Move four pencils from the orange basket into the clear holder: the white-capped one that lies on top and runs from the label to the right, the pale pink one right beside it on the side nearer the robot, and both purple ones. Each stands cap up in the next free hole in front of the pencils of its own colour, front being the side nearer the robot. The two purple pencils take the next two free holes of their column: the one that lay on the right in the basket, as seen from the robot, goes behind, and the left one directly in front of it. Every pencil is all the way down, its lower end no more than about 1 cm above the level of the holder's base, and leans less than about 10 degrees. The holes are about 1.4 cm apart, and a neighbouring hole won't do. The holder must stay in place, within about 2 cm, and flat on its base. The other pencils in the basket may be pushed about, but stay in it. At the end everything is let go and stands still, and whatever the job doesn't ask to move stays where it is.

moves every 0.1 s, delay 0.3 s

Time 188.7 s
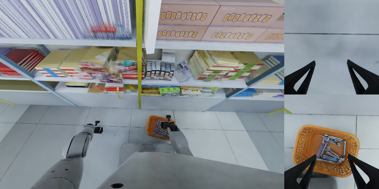C558 R568741305500591541600500498089e572648183 L371779291500600500600500499089e420636251 E500558

R502502497500509504460
R503502495500514506460
R498503492500516508460
R496503491500516509475e479499494
R498503492500517509492e484499494
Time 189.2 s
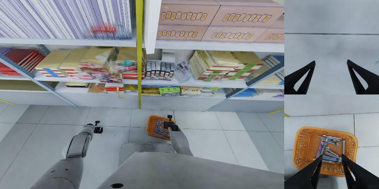C558 R571741305502591541599503490046e569648183 L371779290500600500600500499089e420636251 E500558

R502502494501516508500
R507502494501517507500
R500502493501517508500
R496503493500517509500e491499495
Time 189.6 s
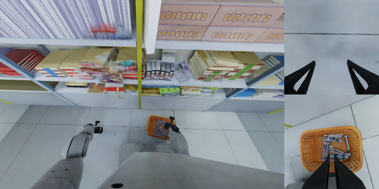C558 R570742302500591541593515467012e560647181 L371779290500600500600500499089e420636251 E500558

R497503494500516509500e498500495
R505502494501515507500
R513502493501517506500
R503502493500517508500e493499495
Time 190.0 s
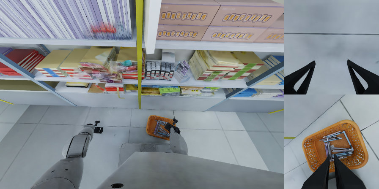C558 R570742300499591541579526445012e552646181 L371779290500600500600500499089e420636251 E500558

R493503494500516509500e498499494
R499502495501515508500
R510502493501517506500
R508502492500518507500e496499495
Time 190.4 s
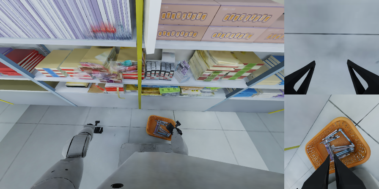C558 R573742298499591542561534428012e549645180 L371779290500600500600500499089e420636251 E500558

R497502493500516509500e500500494
R499502494501514508500
R510502493501517507500
R507503493500518508500e499500496
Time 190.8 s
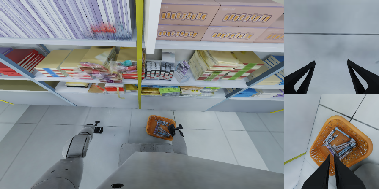C558 R576742295501590543540539417012e546645180 L371779290500600500600500499089e420636251 E500558

R498503494500517509500e504500493
R501502494501514507500
R511503492499516506500
R508504491499517508500e500501497
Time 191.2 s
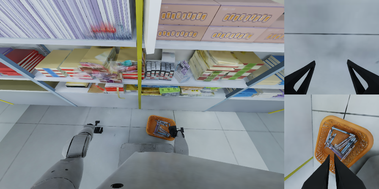C558 R576743293499590544511544411012e544644179 L371779290500600500600500499089e420636251 E500558

R498505495499517509500e504501496
R500506496499515507500
R508505495498510503500e508502497 Le500501500
R506507495497510504500e511503498
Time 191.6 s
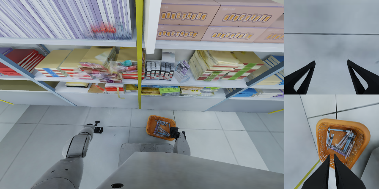C558 R578743291499590544485543411012e543643178 L371779290500600500600500499089e420636251 E500558

R500509496496512506500
R508515493493515505500
R502518497491515506500e510508513
R496523503488511505500e522511518
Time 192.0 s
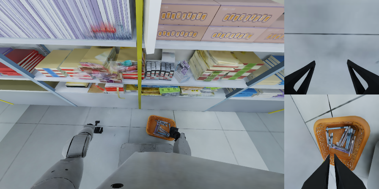C558 R580744289500591542468539414012e545644177 L371779290500600500600500499089e420636251 E500558

R501527504485506501500
R512528504484506499500
R505528506484506500500e525513536
R501527506488505500500e529511530
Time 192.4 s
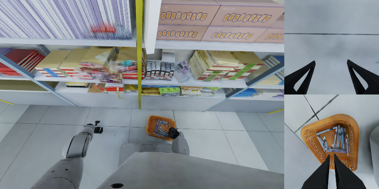C558 R578753286499596526449522417012e548646183 L371779291500600500600500499089e420636251 E500558

R506524504492502499500
R511520501494503498500
R505517500495502499500e518505515
R502511501497501500500e521504508
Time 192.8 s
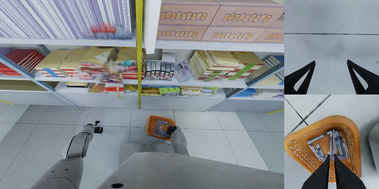C558 R578763287498600507443505418012e556650195 L371779290500600500600500499089e420636251 E500558

R504509502
R511509501
R505510501
R501509501e514502504
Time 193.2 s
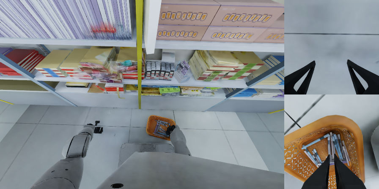C558 R577769286498600500442499419012e561651200 L371779290500600500600500499089e420636251 E500558

R500509501e517502504
R507509500
R511507501
R504503501
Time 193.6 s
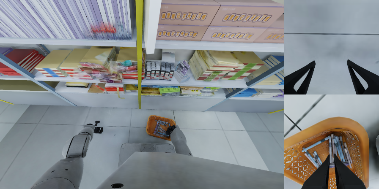C558 R578772287498600501441499419012e564651202 L371779290500600500600500499089e420636251 E500558

R501501502
R501501502
R500502501
R500502502
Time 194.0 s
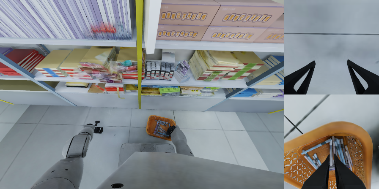C558 R581774286499600500441500419012e567651203 L371779290500600500600500499089e420636251 E500558

R500501502
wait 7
R503507499
R506512497
R505509497
R503508499
R503510499e510502506
